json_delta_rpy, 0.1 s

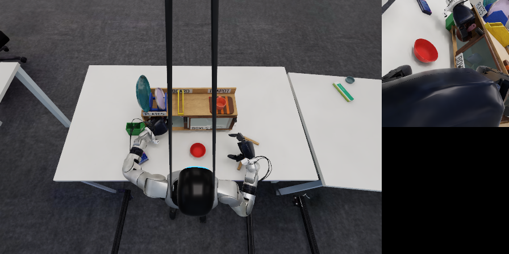R 238 -179 147, 24 91 -34, 76 4 65, 94, tips -24 27 117, -28 136 118, -53 46 56. L 392 194 63, 71 22 -67, 31 -95 2, 82, tips 16 37 124, 20 137 123, 51 52 62. Camera -139 14 1049, 46 0 -89, 4 -100 2

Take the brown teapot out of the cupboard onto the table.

{"left": {"position": {"x": -4.7, "y": -0.1, "z": 0.5}, "grip": 0.41, "thumb": {"thumb_x": -0.6, "thumb_y": 2.1, "thumb_z": 0.5}, "index": {"index_x": -0.4, "index_y": -1.8, "index_z": 0.3}}}
